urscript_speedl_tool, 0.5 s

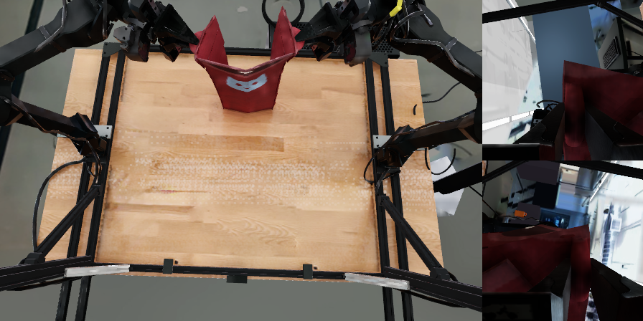R 111 462 352, -90 0 -43, 8 -98 -16, 12. L -85 472 352, 86 0 -50, 8 99 14, 12. Camera 913, 1 97 25, 100 -1 0

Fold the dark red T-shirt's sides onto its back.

speedl(in_tool([0.047, -0.016, 0.032, 0.08, 0.16, -0.09]), a=5) # right
rq_move(255) # right
speedl(in_tool([0.051, 0.019, 0.032, -0.10, 0.17, 0.08]), a=5) # left
rq_move(255) # left
